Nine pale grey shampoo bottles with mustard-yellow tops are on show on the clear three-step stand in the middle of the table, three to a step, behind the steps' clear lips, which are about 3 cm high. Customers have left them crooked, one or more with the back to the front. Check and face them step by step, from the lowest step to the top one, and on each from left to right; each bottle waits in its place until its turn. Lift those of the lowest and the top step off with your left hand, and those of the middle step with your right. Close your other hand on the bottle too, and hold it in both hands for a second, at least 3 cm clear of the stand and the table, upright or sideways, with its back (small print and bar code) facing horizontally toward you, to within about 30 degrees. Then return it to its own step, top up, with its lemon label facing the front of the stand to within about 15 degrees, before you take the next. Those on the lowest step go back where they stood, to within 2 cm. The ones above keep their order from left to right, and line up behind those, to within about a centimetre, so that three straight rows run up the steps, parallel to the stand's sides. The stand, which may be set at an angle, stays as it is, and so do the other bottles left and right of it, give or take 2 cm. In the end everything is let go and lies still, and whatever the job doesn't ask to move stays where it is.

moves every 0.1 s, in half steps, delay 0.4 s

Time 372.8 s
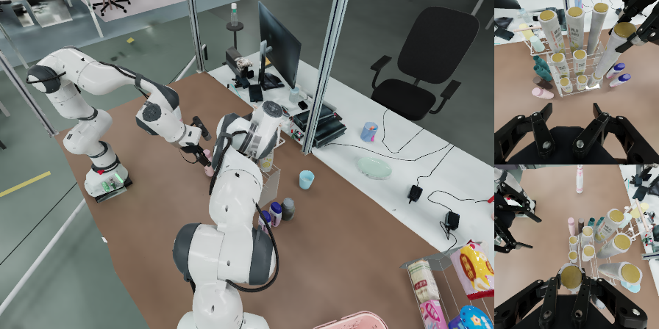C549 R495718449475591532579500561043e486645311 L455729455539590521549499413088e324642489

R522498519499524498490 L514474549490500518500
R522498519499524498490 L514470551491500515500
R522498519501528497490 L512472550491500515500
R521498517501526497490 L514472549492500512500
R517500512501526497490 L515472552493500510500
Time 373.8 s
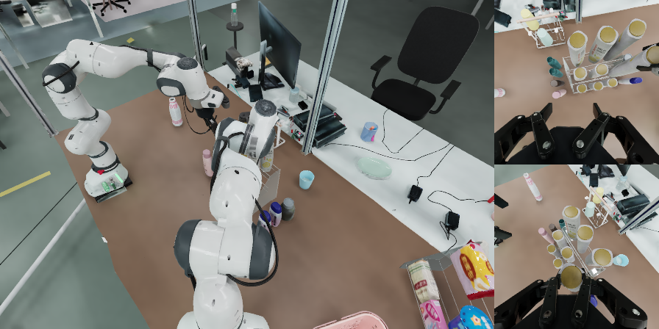C549 R505718457493592540599500516043e486646314 L462714482516598509550500413088e332643491

R506532504501526497490 L517482543
R507554501502536499490 L517484543
R504574500501532497490 L520484544
R502568504501522497490 L513488534
R504548500500516500490 L508494516
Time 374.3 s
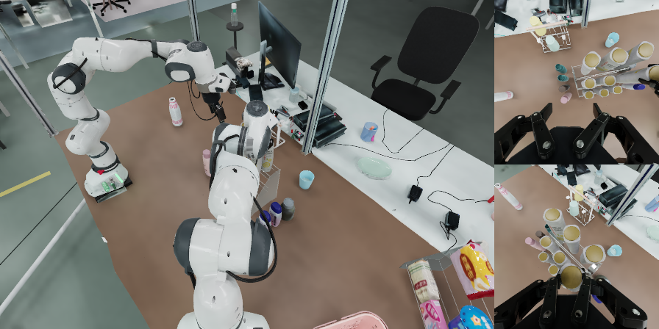C549 R507721459503592540600500492043e485647316 L467708496513599507550500414088e338644492

R507536501501508497490 L505498511
R501532502 L502500510
R500532500 L504500509
R503526501 L503500507
R503512501
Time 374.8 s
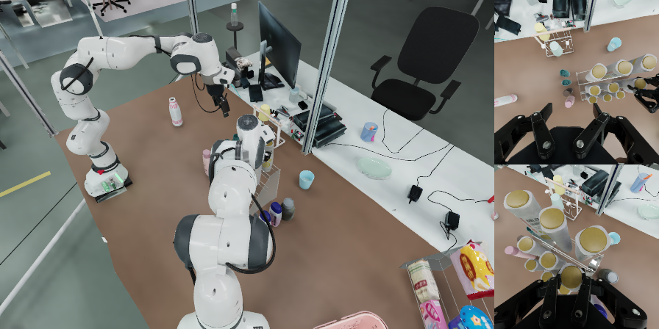C549 R508736459512592538595500470043e484649320 L470705504513599507550500414088e342645493

R503510501
R503510501
R503514501
R503514503 L500500500
R503510503
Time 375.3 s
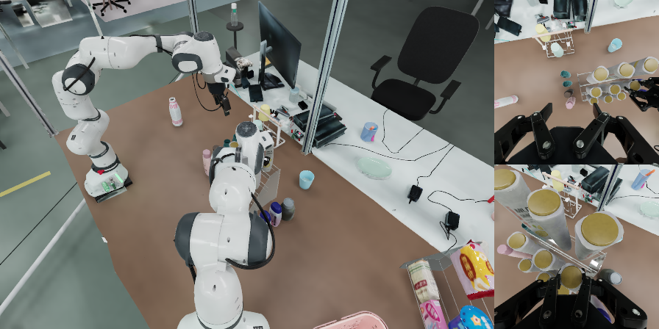C549 R508743458513592538595499469043e484649321 L471705506513599507550500414088e343646493

R503508501
R501508502
R501504502
hold
hold
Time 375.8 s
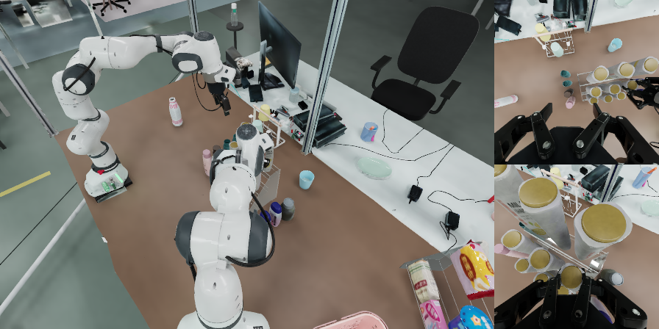C549 R508746459513592538595499469043e484650323 L471705506513599507550499414088e343646493

hold
R501500502500500500522
R502500499500500500522
R502500499500500500522
R501502497500500500515
R497486493500500500506
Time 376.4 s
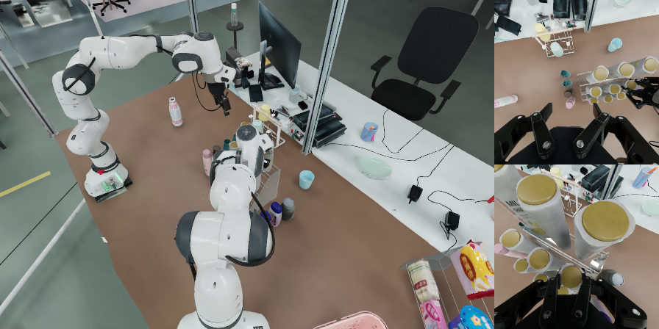C549 R508747459513592538595499469043e484650323 L471705506513599507550499414088e343646493

R497472488
R489446476
R484436470502502499500
R485452476
R473474479514506496524
